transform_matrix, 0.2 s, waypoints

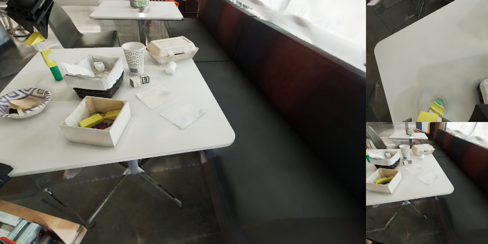R 444 128 174, 51 20 -84, 5 -98 -20, 46. Camera -58 -499 391, 71 15 -68, 25 -97 5
matrix: 0.857 0.053 0.512 0.444 -0.058 -0.979 0.198 0.128 0.512 -0.199 -0.836 0.174; gripper: 0.046

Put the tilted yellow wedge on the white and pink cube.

matrix: 0.858 0.052 0.512 0.435 -0.058 -0.979 0.197 0.124 0.511 -0.199 -0.836 0.200; gripper: 0.050
